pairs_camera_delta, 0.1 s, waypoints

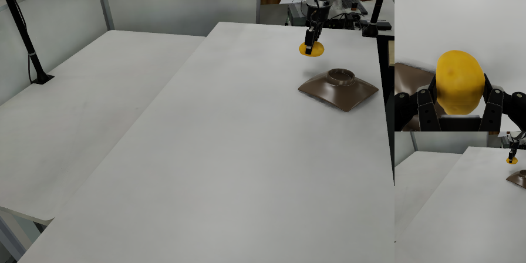R 442 -320 1233, 4 78 62, 53 -54 65, 61. Camera 655, -7 -78 -63

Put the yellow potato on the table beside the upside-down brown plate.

position x=-57 y=+40 z=+24 rotation rx=+0.5 ry=+1.9 rz=-0.7 grip=-40
